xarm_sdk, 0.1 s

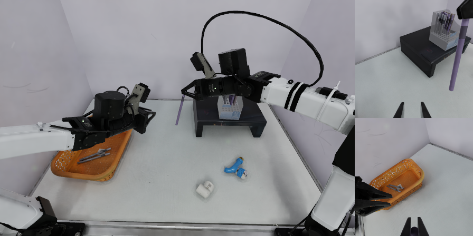R 365 -10 325, 37 84 -39, 78 -51 -36, 7. L 325 111 254, 76 -55 -33, -59 -81 -1, 19. Camera -169 10 668, 75 1 -66, 2 -100 1
right.set_servo_cartesian([365.2, -9.6, 325.3, -137.5, -58.0, 19.1])
right.set_gripper_position(65)
left.set_servo_cartesian([325.3, 110.7, 254.2, -178.7, -70.7, -37.4])
left.set_gripper_position(168)

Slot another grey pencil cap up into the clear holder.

right.set_servo_cartesian([384.5, -97.7, 347.4, -154.7, -62.4, 30.4])
right.set_gripper_position(0)
left.set_servo_cartesian([354.9, 171.5, 191.8, -161.2, -49.0, -54.5])
left.set_gripper_position(154)
